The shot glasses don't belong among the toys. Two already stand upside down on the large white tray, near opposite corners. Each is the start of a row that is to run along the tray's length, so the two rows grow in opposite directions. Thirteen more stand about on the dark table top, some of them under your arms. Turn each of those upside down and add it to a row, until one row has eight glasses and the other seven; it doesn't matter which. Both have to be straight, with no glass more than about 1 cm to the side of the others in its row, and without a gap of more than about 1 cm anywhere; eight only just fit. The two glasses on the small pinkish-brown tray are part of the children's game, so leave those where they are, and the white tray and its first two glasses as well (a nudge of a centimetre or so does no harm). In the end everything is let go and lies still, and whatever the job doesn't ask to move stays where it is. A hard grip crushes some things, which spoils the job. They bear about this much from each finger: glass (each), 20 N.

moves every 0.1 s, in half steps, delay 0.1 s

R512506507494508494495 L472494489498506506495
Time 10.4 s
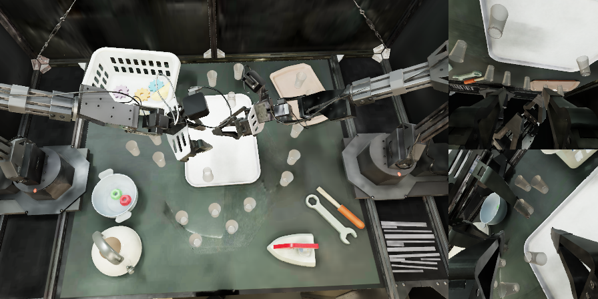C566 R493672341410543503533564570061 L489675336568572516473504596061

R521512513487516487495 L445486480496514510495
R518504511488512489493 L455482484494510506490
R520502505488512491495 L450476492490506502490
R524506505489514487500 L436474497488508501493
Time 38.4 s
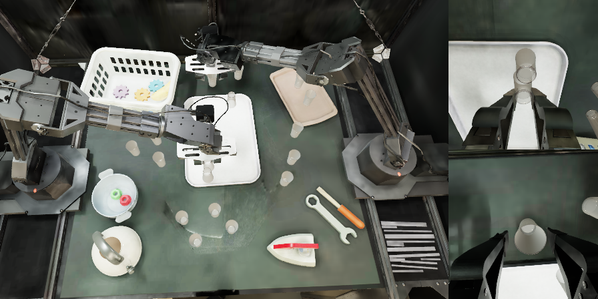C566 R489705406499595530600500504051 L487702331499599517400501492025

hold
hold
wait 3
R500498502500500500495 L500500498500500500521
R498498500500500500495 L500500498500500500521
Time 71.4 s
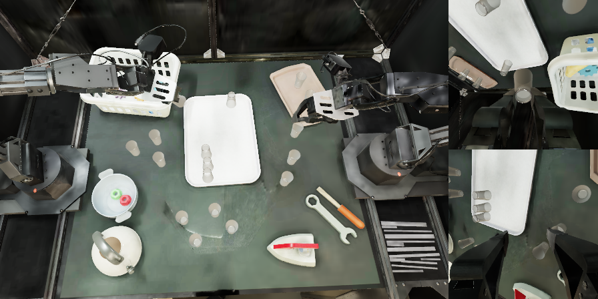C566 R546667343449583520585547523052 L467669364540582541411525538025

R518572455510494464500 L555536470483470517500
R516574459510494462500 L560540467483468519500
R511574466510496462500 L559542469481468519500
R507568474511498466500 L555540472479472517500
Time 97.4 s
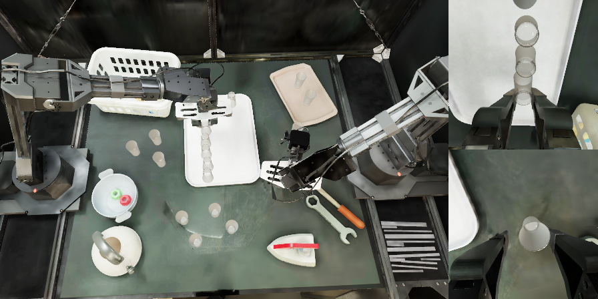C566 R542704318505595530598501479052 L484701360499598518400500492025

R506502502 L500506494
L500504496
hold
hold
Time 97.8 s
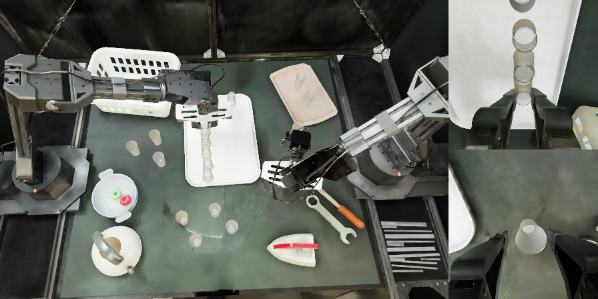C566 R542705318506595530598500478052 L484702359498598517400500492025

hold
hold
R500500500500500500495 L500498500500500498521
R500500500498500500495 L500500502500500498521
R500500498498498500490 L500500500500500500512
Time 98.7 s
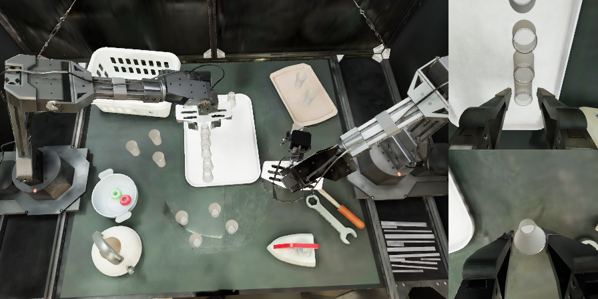C566 R543705318506595530598500478033 L484702359498599517400500492045

R498498500500498500490
R500500500500500500490
R498498500500500500495
R498498500500500500495
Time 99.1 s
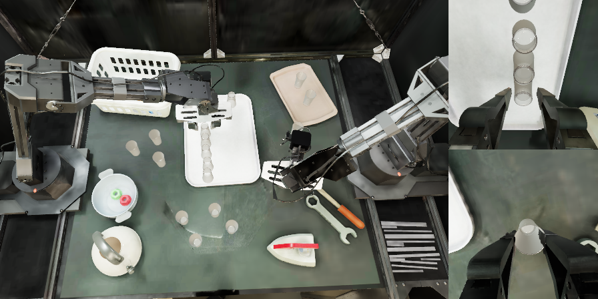C566 R543705318506595530598500478032 L484702359498599517400500492045

R496484502500498508495 L500470502506506494500
R494470506499496516505 L502440502513512489500
R487458515501494526500 L500414504521520483500
R483458523501492532500 L496406504527526479500
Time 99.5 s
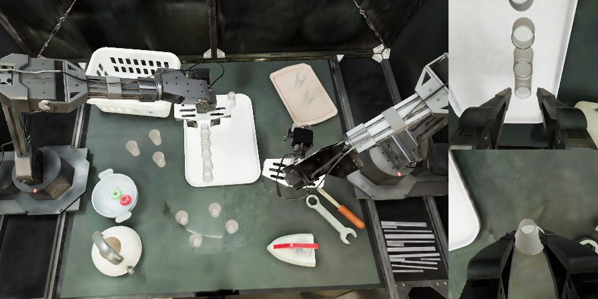C566 R541700319498596530598508480032 L484696359504597523400505497045

R476452535500490534500 L484406509529530477500
R470446545500490534500 L475408515529532477500
R463442558502490534500 L463414524529534479500
R457440564502486534500 L457418528527534479500
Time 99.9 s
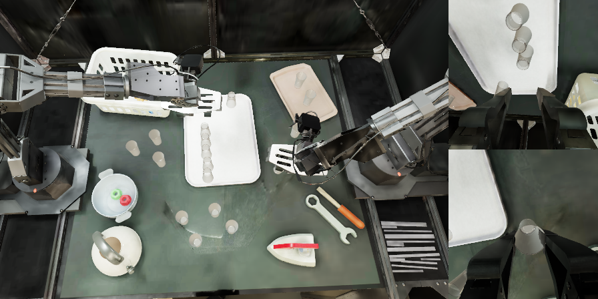C566 R536691326476593529595529486032 L481680361522591536403517517045

R453444572501486532500 L451422532525534479500
R451448576501486530500 L446426540525534479500
R453454574501488526500 L448432544523530481500
R455458568499488524500 L452440542519528483500
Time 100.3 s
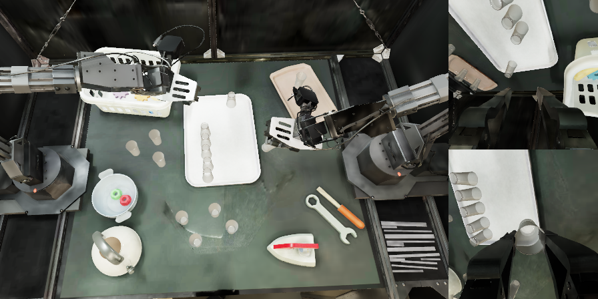C566 R528681339457586526589546495032 L473666366542581541412525541045

R464468550497492520500 L463458532513522487500
R460464548497492522500 L465462530513520487500
R454458552497490522500 L465464528513522485500
R456458550499492522500 L471468527511518486500
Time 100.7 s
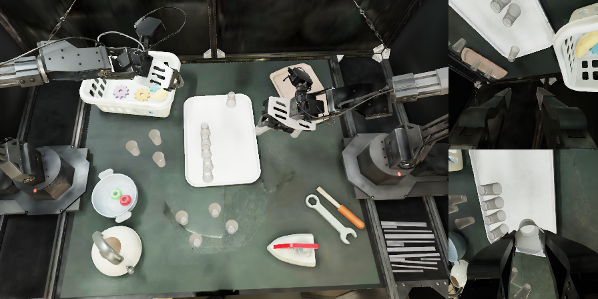C566 R523676348447582522584555500032 L467658371556573540423528557045

R454456554497494522500 L473472529509518484500
R449456556497492524500 L475476527509520484500
R458464544497496518500 L481482525507512488500
R458462548495498520500 L483486523505510486500
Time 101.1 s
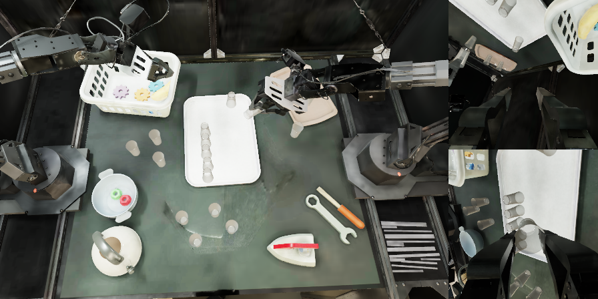C566 R517670358437576519577563503032 L462652375566566537433530568045

R452456550497494522500 L483488523507516486500
R449448566495496526500 L483486529509518482500
R447446570495498528500 L483488531507518480500
R460458548495500522500 L489494520501510484500
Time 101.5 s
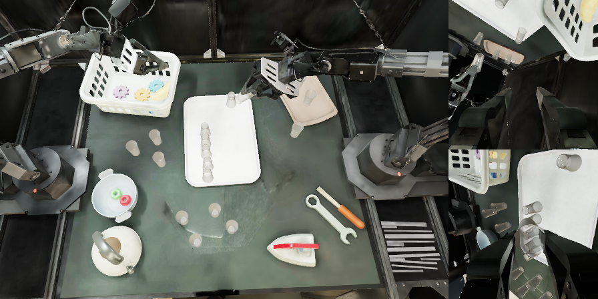C566 R511664366428568514570572507032 L460649378576557530447528580045

R460456546495500524500 L495496518501508482500
R456450552495496526500 L499502518507514480500
R462454552495500524500 L497504520505512482500
R462452554495502530500 L505508522505512478500
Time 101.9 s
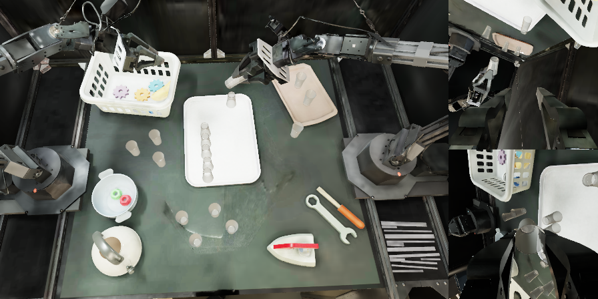C566 R505659374420560511560579506032 L459647380585547526458529586045

R457448556494500534500 L517508521509516474500
R459450556494504538500 L535510518513514469500
R466452553492508540500 L547506514516510463500
R472460537494508540500 L562508511516502463500
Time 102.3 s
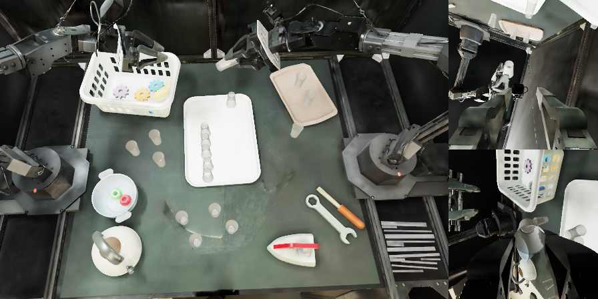C566 R499652382410543510544590505032 L465646382594528521473522594045

R479468527494510540500 L572506509518498463500
R489482516492510540500 L574508505518496465500
R496492510492510538500 L568508505519496467500
R498498506493508526500 L542508508511494476500
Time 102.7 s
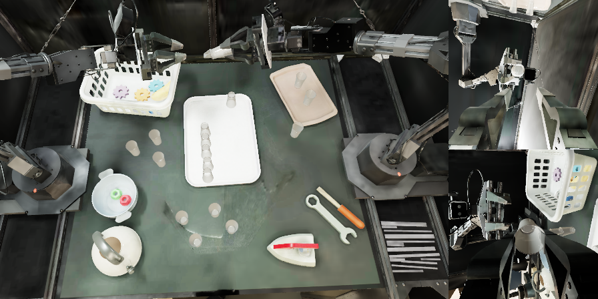C566 R497649385403522513522597503032 L477646383597503523477512597045

R498498506495506526500 L536508508513498479500
R496498504497502528500 L534508509519502477500
R498498502497502522500 L528504505515504483500
R492498504497502514500 L526500507509502488500
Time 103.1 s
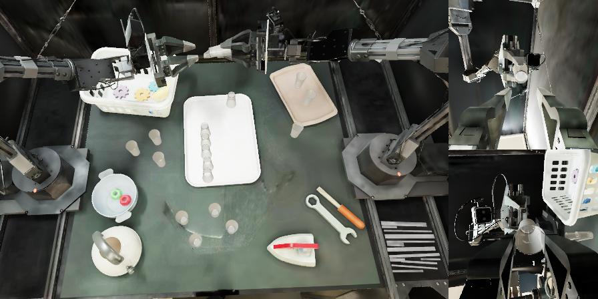C566 R496648385401508514508600501032 L483647383597490521479505598045

R488500503500502510500 L524498511506502492500
R484498499500500508500 L526500507506502492500
R482496493502498508500 L522500509506502494500
R480494491502496506500 L520500507506502494500
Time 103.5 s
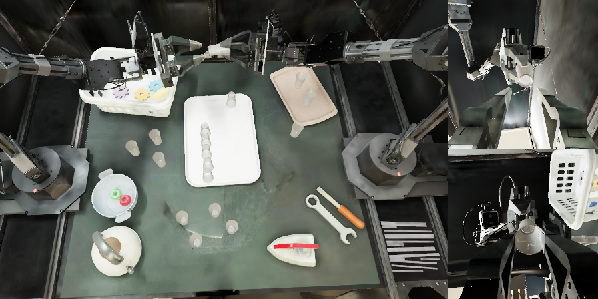C566 R495649386401504516504600499032 L486647384597486519481502598045

R480490491502496506500 L520500507504502494500
R478488493504498508500 L520500507504502496500
R480486491504498508500 L516500507
R484486491504498506500 L510500506
